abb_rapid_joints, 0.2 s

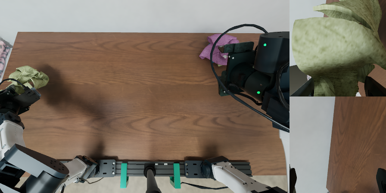R joints 13 73 100 -70 3 91, 310 -192 394, 73 9 -68, -67 -12 -73, 90. L joints 54 86 50 0 28 102, 299 550 178, 79 33 -52, -43 -29 -85, 55. Camera 65 34 792, 34 -1 -94, 1 -100 1
T_ROB_R: MoveAbsJ [12.5,73.1,100.4,-69.7,3.4,91.3], vmax, fine, tool0;
T_ROB_R: g_MoveTo 89.5;
T_ROB_L: MoveAbsJ [54.4,85.7,50.0,0.0,27.9,102.3], vmax, fine, tool0;
T_ROB_L: g_MoveTo 54.8;

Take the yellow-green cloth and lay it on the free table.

T_ROB_R: g_MoveTo 90.4;
T_ROB_L: MoveAbsJ [57.6,93.6,46.3,10.0,30.9,105.0], vmax, fine, tool0;
T_ROB_L: g_MoveTo 15.0;
